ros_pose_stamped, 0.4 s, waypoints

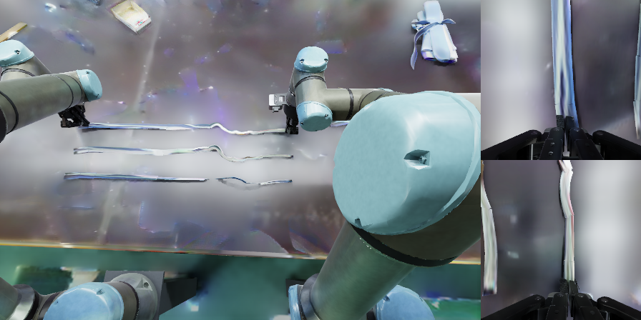R 541 -163 23, 0 0 -100, 100 -2 0, 5. L 561 567 23, 0 0 -100, -100 3 0, 5. Camera 81 7 765, 42 0 -91, 1 -100 0
right_pose: {position: {x: 0.5411, y: -0.1626, z: 0.0228}, orientation: {x: -0.716, y: -0.698, z: -0.002, w: 0.001}}
right_gripper: {position: 0.0046}
left_pose: {position: {x: 0.5611, y: 0.5672, z: 0.0227}, orientation: {x: -0.697, y: 0.717, z: -0.002, w: 0.001}}
left_gripper: {position: 0.0046}

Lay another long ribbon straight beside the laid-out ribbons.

right_pose: {position: {x: 0.5405, y: -0.1668, z: 0.0232}, orientation: {x: -0.717, y: -0.697, z: -0.002, w: 0.000}}
right_gripper: {position: 0.0000}
left_pose: {position: {x: 0.5617, y: 0.5713, z: 0.0232}, orientation: {x: -0.697, y: 0.717, z: -0.002, w: 0.001}}
left_gripper: {position: 0.0000}
